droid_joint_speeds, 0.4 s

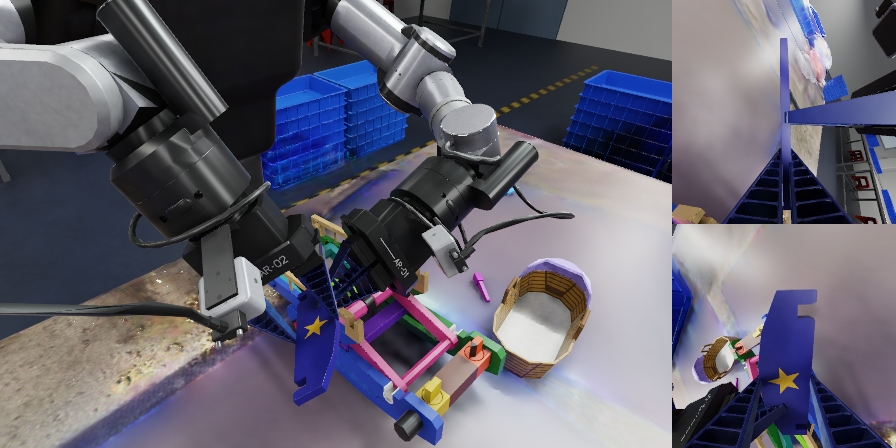R joints -74 -73 58 -104 -84 56 -8, 495 -165 212, 48 31 -82, -40 -76 -52, 50. L joints -68 27 -48 -54 128 53 110, 473 -133 201, 6 -95 -32, -48 -31 82, 8. Camera 720 -321 550, -61 51 -60, 64 77 0

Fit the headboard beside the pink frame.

[0.00, 0.00, 0.00, 0.00, 0.00, 0.00, 0.00, 0.88, 0.00, 0.00, 0.00, 0.00, 0.00, 0.01, 0.00, 1.00]
